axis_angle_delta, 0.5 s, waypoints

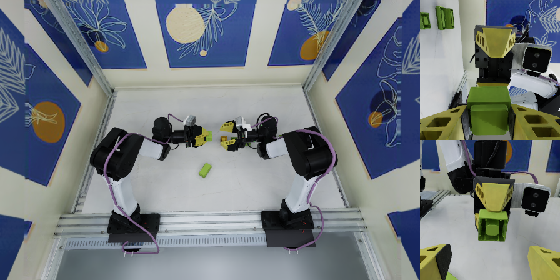R 310 -53 167, 1 100 0, 100 -1 1, 63. L 314 8 161, 0 -100 -2, 5 -2 100, 31. Camera -113 -5 851, 51 0 -86, -2 -100 -1

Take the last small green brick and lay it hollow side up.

right position: 1.4 4.1 -0.1; rotation: -0.03 0.98 0.20 2.9; gripper: 6.4
left position: -0.3 -0.1 0.1; rotation: -0.21 -0.82 -0.53 1.9; gripper: 2.0
